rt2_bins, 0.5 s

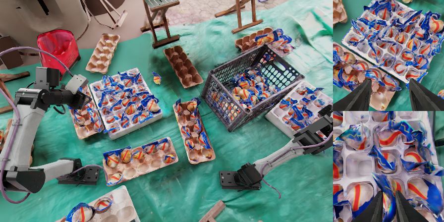R 315 -884 126, 34 -46 -82, -81 -59 0, 15. L 284 341 292, 52 -30 -80, -50 -87 0, 46. Camera -132 -14 966, 47 -1 -88, 3 -100 2

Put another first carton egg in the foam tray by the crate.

0 128 128 117 128 128 128 229 128 128 128 128 128 128 121
